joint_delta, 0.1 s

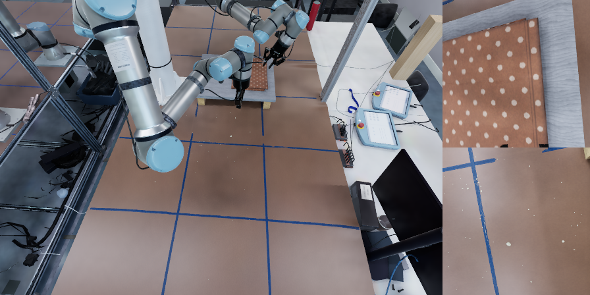R joints 51 -71 120 -106 123 -119, 450 -325 230, 0 1 -100, 19 98 0, 37. L joints -50 -162 -46 -71 -139 -120, 613 73 168, -41 3 -91, 91 -9 -41, 36. Camera 418 -1121 1002, -4 57 -82, 100 7 0

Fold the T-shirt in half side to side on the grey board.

L500502497498501498501
